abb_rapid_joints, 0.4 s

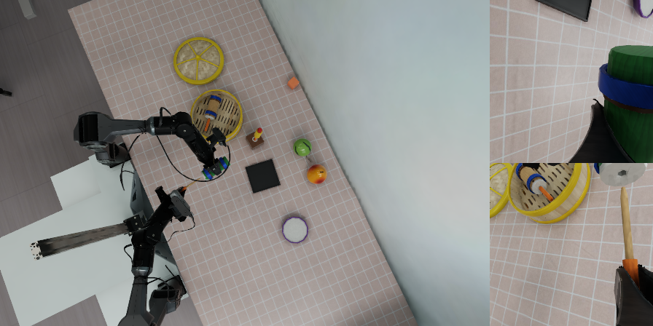R joints 66 83 -57 -36 33 91, 213 26 189, 53 46 -71, 15 -88 -46, 9. L joints -18 101 -83 -41 60 -10, 358 51 188, 13 -64 -75, 9 -75 66, 38. Camera 407 -88 1199, 5 11 -99, 91 -42 0
T_ROB_R: MoveAbsJ [66.2,82.6,-56.7,-35.8,32.7,90.9], vmax, fine, tool0;
T_ROB_R: g_MoveTo 9.3;
T_ROB_L: MoveAbsJ [-18.0,101.2,-83.1,-41.1,60.1,-10.0], vmax, fine, tool0;
T_ROB_L: g_MoveTo 37.8;

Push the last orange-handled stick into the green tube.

T_ROB_R: MoveAbsJ [64.9,83.1,-57.3,-35.2,32.1,89.7], vmax, fine, tool0;
T_ROB_R: g_MoveTo 0.0;
T_ROB_L: g_MoveTo 27.8;
